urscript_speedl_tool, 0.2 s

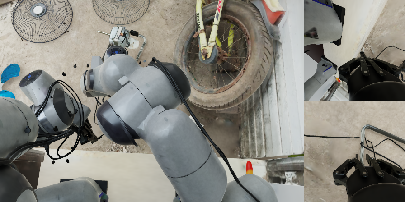R -180 1122 403, -17 99 1, 2 -1 100, 35. L -213 905 113, 31 88 -36, -27 45 85, 4. Camera 1141, 0 96 27, 100 0 0

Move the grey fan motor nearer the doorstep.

speedl(in_tool([-0.002, 0.000, 0.011, 0.00, 0.00, 0.00]), a=5) # right
rq_move(153) # right
speedl(in_tool([0.000, 0.000, 0.000, 0.00, 0.00, 0.00]), a=5) # left
rq_move(254) # left
